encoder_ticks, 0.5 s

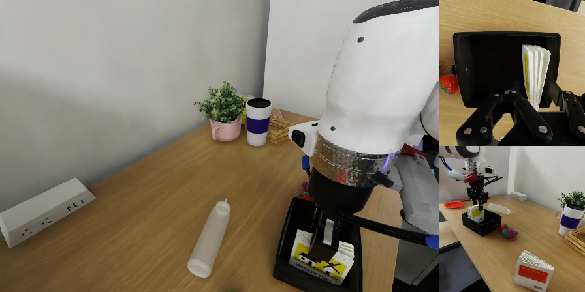R joints 25 18 2 -127 -1 145 14, 496 249 97, 0 1 -100, -21 98 1, 48. Camera 482 518 443, 54 -64 -54, -78 -62 -3
2329,2251,2069,608,2040,3696,2203,48

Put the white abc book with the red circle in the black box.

2295,2115,2054,573,2052,3592,2264,65
